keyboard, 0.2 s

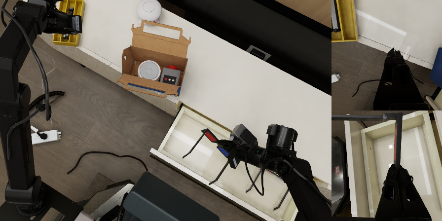R 173 782 35, -70 64 33, 62 30 73, 5. L -283 725 402, 21 91 36, 98 -19 -10, 0. Camera 869, 0 98 18, 100 0 0

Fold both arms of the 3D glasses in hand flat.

R> a6 r9 w2 k2 e3 j5 x5 L> d20 r10 s14 k1 l4
